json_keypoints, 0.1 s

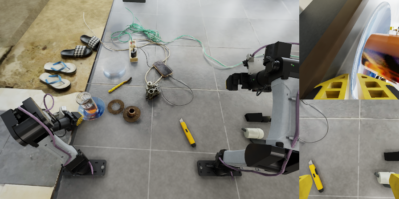R 272 -367 311, 45 0 -89, -1 -100 -1, 94. L 261 390 18, 60 -54 -59, 46 -36 81, 9. Camera -146 23 861, 53 -1 -85, 0 -100 2
{"right": {"points": [217.9, -367.2, 417.6, 272.8, -309.8, 311.1, 271.4, -424.2, 310.1]}, "left": {"points": [189.0, 454.9, 88.7, 267.9, 384.6, 30.0, 254.7, 395.1, 6.7]}}

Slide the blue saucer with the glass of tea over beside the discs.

{"right": {"points": [217.9, -367.2, 417.7, 272.9, -309.7, 311.2, 271.4, -424.1, 310.2]}, "left": {"points": [190.4, 456.6, 88.8, 272.4, 383.3, 36.8, 255.0, 398.0, 4.0]}}
